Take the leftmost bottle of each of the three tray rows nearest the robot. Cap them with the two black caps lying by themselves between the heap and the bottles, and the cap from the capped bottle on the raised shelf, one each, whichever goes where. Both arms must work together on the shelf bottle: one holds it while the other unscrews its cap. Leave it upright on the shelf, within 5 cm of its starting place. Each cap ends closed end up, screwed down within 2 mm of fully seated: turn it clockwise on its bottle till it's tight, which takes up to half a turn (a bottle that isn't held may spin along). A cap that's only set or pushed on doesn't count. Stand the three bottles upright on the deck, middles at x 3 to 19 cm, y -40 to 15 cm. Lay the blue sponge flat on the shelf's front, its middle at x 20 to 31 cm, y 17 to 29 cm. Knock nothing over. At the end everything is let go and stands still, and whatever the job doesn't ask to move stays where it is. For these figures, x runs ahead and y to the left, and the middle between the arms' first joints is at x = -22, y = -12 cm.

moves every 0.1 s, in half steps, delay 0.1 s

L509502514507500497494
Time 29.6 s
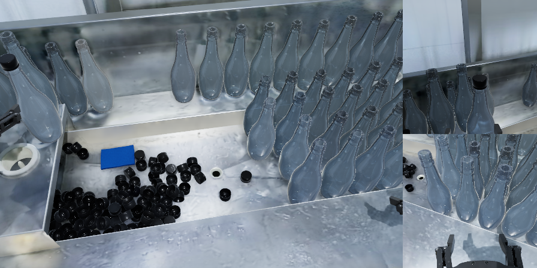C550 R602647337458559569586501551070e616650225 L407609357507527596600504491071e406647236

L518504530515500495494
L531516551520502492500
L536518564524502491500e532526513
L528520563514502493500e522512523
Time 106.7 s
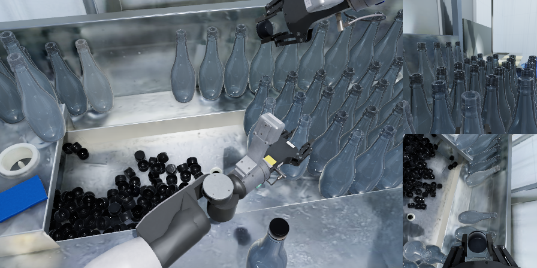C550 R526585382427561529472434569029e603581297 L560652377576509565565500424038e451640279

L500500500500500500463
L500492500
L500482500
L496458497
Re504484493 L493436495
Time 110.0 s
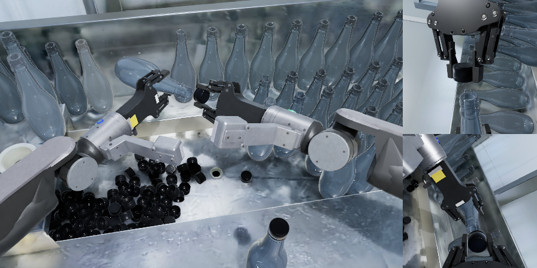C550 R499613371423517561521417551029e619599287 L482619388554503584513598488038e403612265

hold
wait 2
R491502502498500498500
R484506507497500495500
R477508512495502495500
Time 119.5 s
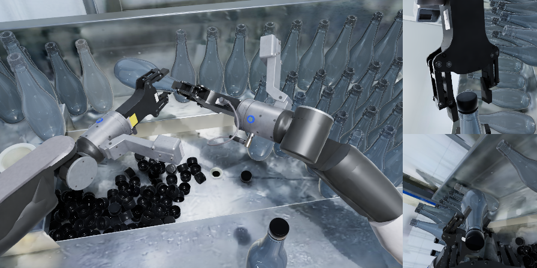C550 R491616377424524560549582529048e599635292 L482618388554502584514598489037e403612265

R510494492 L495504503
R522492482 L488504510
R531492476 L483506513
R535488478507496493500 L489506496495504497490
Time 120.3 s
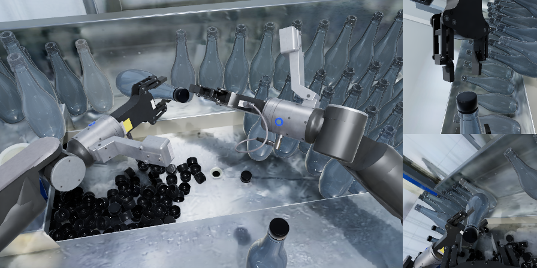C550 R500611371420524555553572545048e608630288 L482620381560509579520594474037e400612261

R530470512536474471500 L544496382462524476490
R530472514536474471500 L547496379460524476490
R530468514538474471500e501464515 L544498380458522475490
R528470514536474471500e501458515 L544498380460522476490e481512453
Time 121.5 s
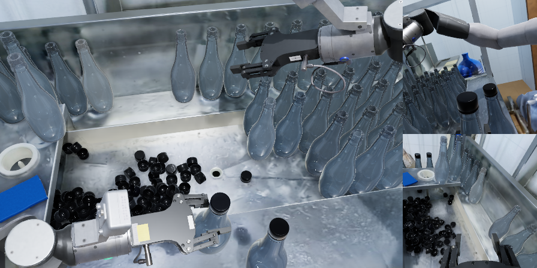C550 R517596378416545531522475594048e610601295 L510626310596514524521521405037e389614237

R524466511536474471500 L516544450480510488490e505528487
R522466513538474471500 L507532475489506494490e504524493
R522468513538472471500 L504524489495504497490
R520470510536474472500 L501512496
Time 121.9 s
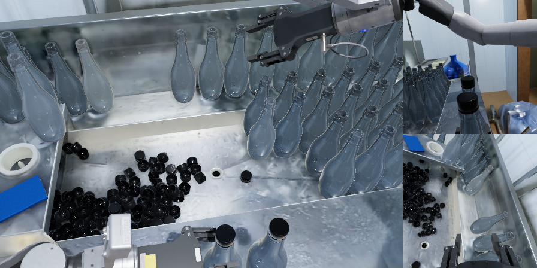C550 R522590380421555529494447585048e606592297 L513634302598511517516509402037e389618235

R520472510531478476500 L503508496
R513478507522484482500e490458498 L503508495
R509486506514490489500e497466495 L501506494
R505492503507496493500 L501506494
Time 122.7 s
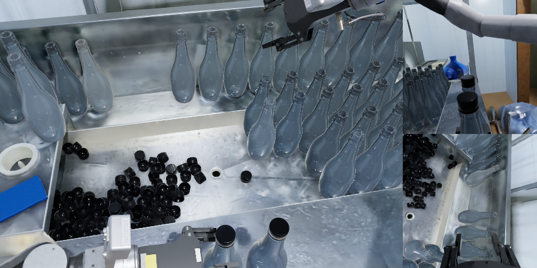C550 R527585382427562530472433569048e602583298 L513634302598510517516509402037e390618235

L501506496
L500506498
L500506498
L500506498
L500504498
L500504498
L498506500
L498504500
L498504500
L498504502
L498504502
L500504502500498500530
L500504502500498500530
L498502502500500500526
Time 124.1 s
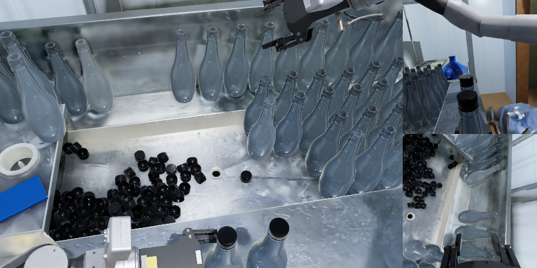C550 R526585382427562529471433569048e602583298 L513635301598510516515508402049e390619235

L499492504502500498508
L499492506
L499492504
L500496500
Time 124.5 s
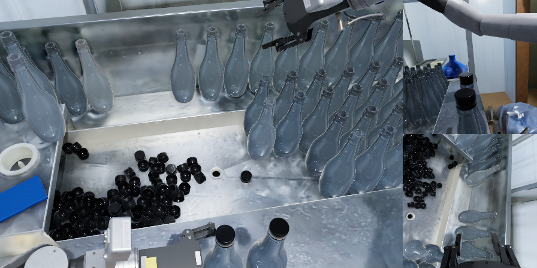C550 R526585382427562529471433569048e602583298 L513635301598510516516508402066e390619235

hold
L490498498
L478498496
L454496495
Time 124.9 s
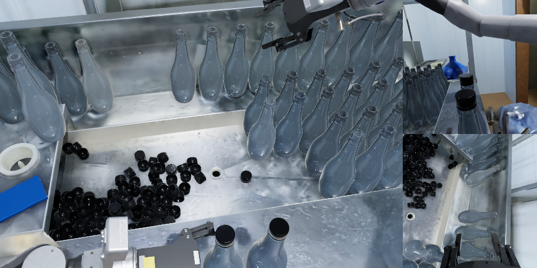C550 R526585382427562529471433569048e602583298 L512635301598509516515508402066e389618233

L436494491
L431494517500492502500
L435494540500486502500
L455492575500480500500
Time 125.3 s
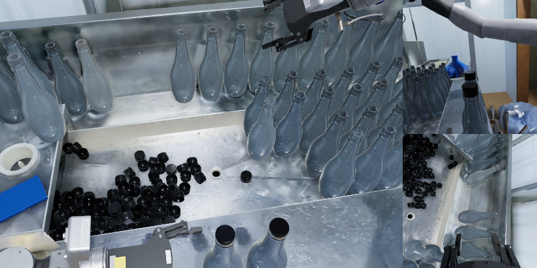C550 R526585382427562529471433569048e602583298 L500633302598509519518508402066e387613227

L472494602500474500500
L503500611500474500500
L523504611498474500500
L548512607498474498500
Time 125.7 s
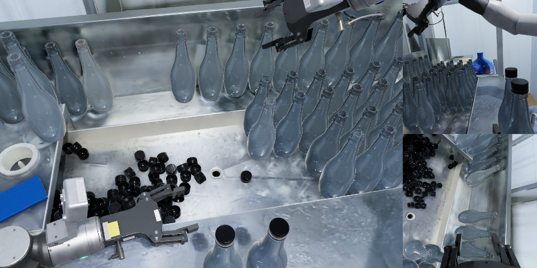C550 R526585382427562529471433569048e602583298 L496633323592510537537507407066e389616233

L559518603499474496500e546566578
L568524599497476495500e557568581
L568524601495476495500
L566526599495476495500
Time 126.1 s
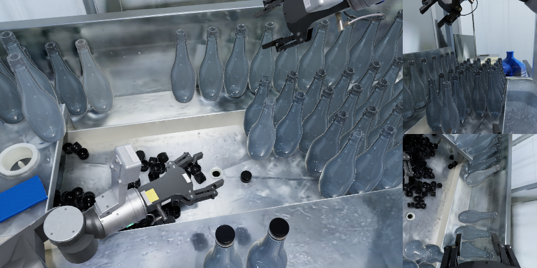C550 R526585382427562529471433569048e602583298 L506637346583509555555505417066e398627249

L567528595496474497500
L560530577496478497500
L555530562496482497500
L535526540496486497500
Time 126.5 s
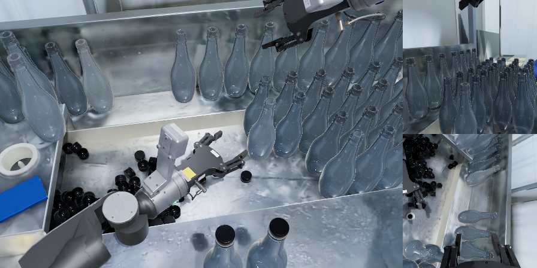C550 R526585382427562529471433569048e602583298 L518642365572508569569502428066e412635262

L525522517496492499500e533524511
L511514506e516516501
L506504501
hold
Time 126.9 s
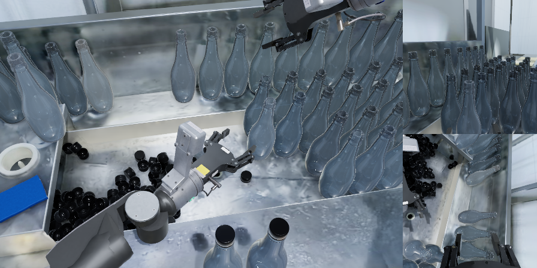C550 R526585382427562529471433569048e602583298 L522645369568509573573500432066e418639265

hold
hold
L512508513500500500487
L524512525500500500487
L548520548500502500492
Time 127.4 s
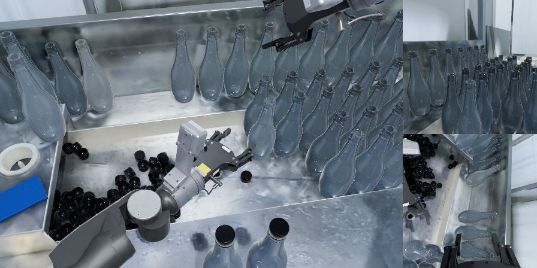C550 R526585382427562529471433569048e602583298 L523646371567509573574500432059e421639267

L566526568
L566524570
L561518563
L547512550
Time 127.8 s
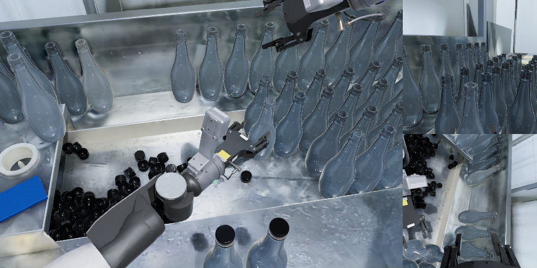C550 R526585382427562529471433569048e602583298 L534651383568509573573500432054e435639275

L539506538
L524502525
L516500513
L507500505
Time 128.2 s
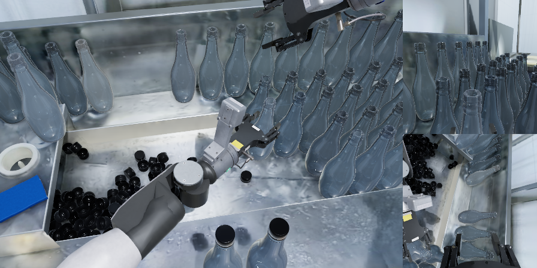C550 R526585382427562529471433569048e602583298 L541652390568509573573500432054e445638280

L504500501
hold
hold
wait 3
L500500500500500500460
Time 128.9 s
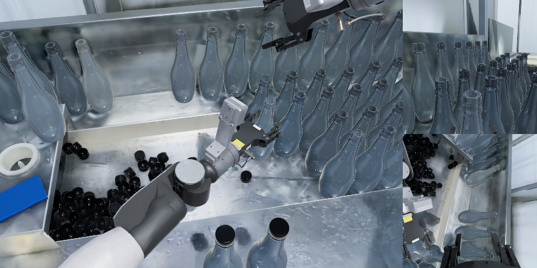C550 R526585382427562529471433569048e602583298 L541652391568509573573500432054e446637280

L500500500500500500460
L500500500500500500460
L500500500500500500463
L500500500500500500463
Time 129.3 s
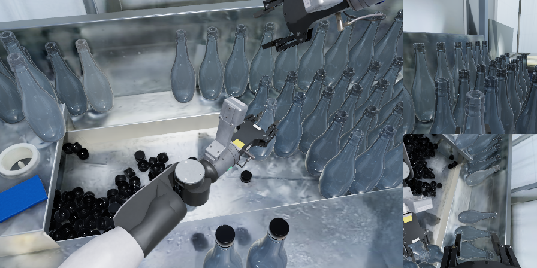C550 R526585382427562529471433569048e602583298 L541652391568509573573500432038e446637280

L500500500500500500463
L500492500
L500484500
L496460497
Re508484491 L493436495
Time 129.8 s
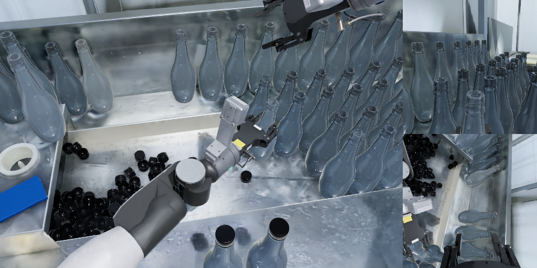C550 R526585382427562529471433569048e602583298 L542652390568511572573500431038e445637280

Re508480489 L478410477505500497490
R508500502 L465402458505500495490
L443406448510500502490
L432412442515500509490
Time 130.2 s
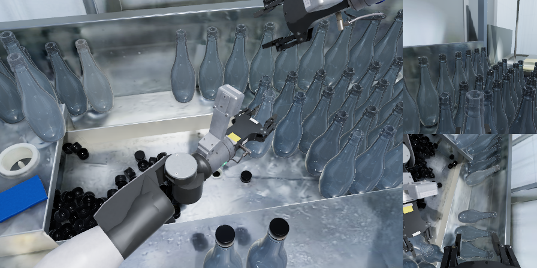C550 R526585382427562530471433569048e603581297 L536639384568512573573501432038e435634278

R498512498498500500500 L417424457526498522490
R497518495496502497500e509480487 L412432470535498531490
R496550489493504486500e509482487 L407444488539496540490
R501576486492506478500 L407450496540496543490
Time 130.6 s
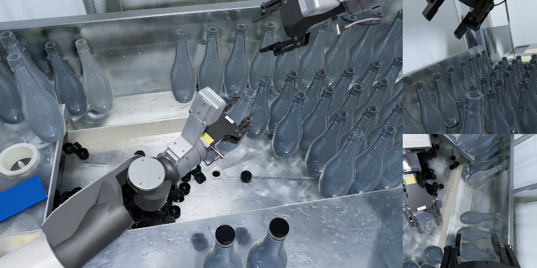C550 R526588381429564529471436571048e604580296 L520628376565511575571527435038e418629272

R494600478487504473500 L406452510540496543490e445458471
R493620474483506470500 L407454518542498543490e453462470
R489628471482506468500 L404454524542496543490
R490628469482506468500 L401456527540496543490
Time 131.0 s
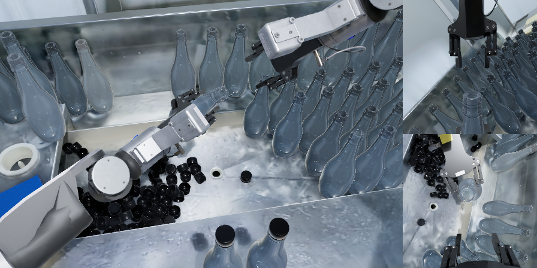C550 R525609377444579526463449578048e604580296 L502622378560510579556565449037e407620266

R491628472482506468500 L402454530540496543490
R495630475482506468500 L402454530542496543490
R504630482482506468500 L409456527539496540490
R511630488482506468500e450502525 L414460524534496535490
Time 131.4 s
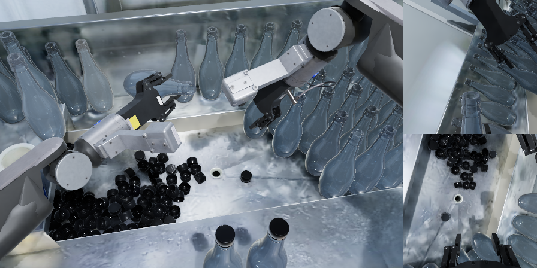C550 R525634373465592518458467585048e599582300 L483616383557506582530591472037e401613262

R515632495482506468500e439506529 L440466517526496523490
R520630500482506466500 L459472512518496514490
R518618500484508468500 L485478503509500506490
R515608497485506473500 L493478503
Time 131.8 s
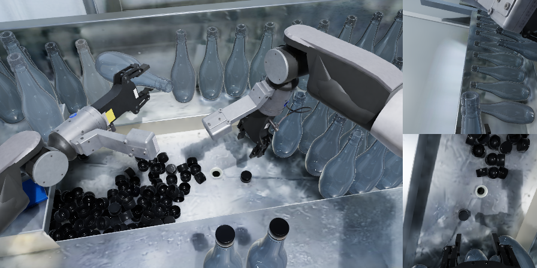C550 R527659372487599507457488589048e587585305 L473614386554504584515598486037e398610259

R511574498489504482500 L498480502
R508548500494502489500 L498482502
R508522502e481490502 L498482500
R506510499e490486500 L498482500
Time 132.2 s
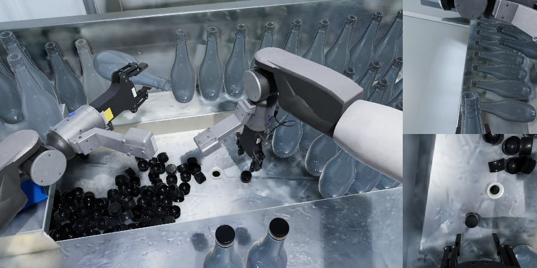C550 R529672371498600501458498591048e578590309 L472613386554504584514598486037e398610259

R509496506 L498486500
R504496503 L500488500
R504498503 L500494500
R504498503
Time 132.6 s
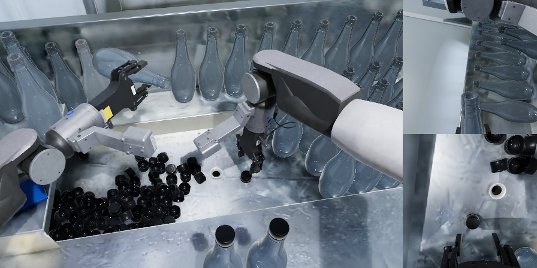C550 R529673371499600501458499591048e577589309 L472611386554503584515598487037e398609259

hold
hold
hold
hold
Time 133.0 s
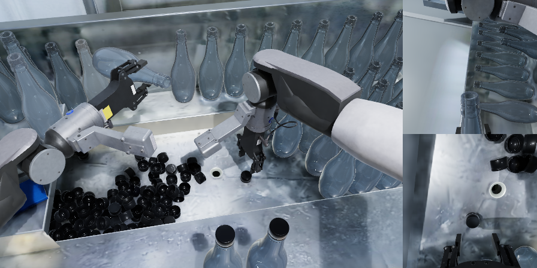C550 R529673372500600501458499591048e577588309 L472611386554502584515598487037e398609259

R502512498
R503524496
R505546493
R506558491
R506558491e491512502
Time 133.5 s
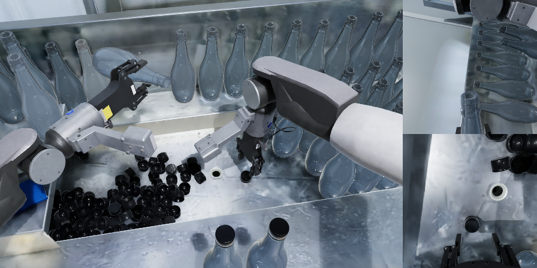C550 R529678372499600502458498591048e577590309 L472611386554502584515598488037e398609259

R505550493e489508502
R507536497
R502528498
R501520496
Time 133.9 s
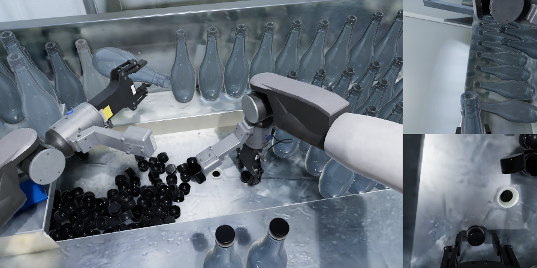C550 R530686371499600502458498591048e576593309 L472611386554502584515598488037e398609259

R500514498
R500508498
R500504498e494494501
Re494492501
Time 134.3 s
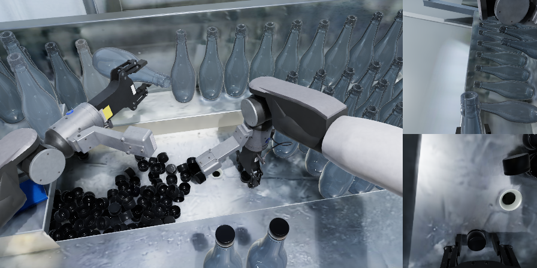C550 R530688371499600501458498591048e575594309 L472611386554502584515598488037e398609259

hold
hold
hold
hold
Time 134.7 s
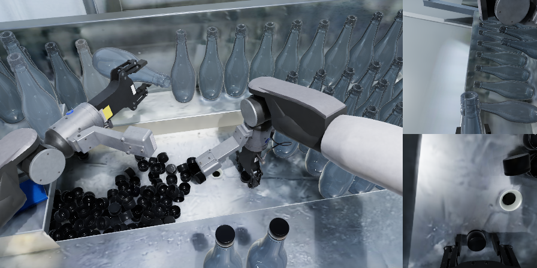C550 R530688371499600502458498591048e575593309 L472611386554502584515598488037e398609259

hold
R502502498500502500494
R502502498500500500494
R500502500500500500487
R500502500500500500487
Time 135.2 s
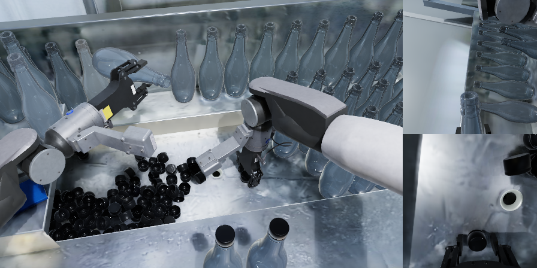C550 R530689371499600501458498591042e575593309 L472611386554502584515598488037e398609259

R500500500500500500487
R500500500500500500487
R500500500500500500487
R500500500500500500487
